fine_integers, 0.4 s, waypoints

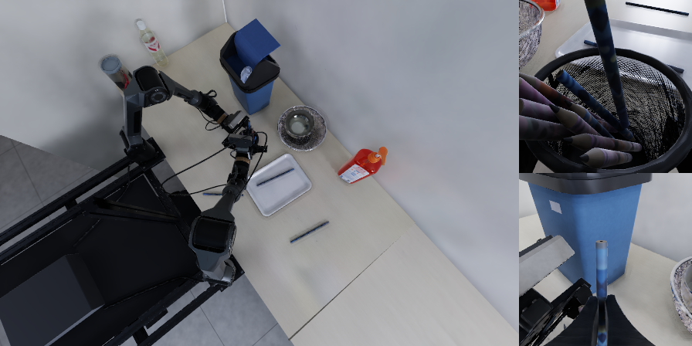R 381 51 166, 70 67 -25, 69 -72 0, 7. L 373 64 67, 23 -88 -41, -97 -26 0, 86. Camera 191 -265 911, 16 21 -97, 79 -61 0
38088,5103,16557,-20200,-8101,-15671,674,37304,6385,6703,17421,-13397,11194,8581

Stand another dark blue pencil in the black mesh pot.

38267,5357,15549,-19923,-8032,-15945,0,37304,6379,6706,17416,-13377,11201,6970
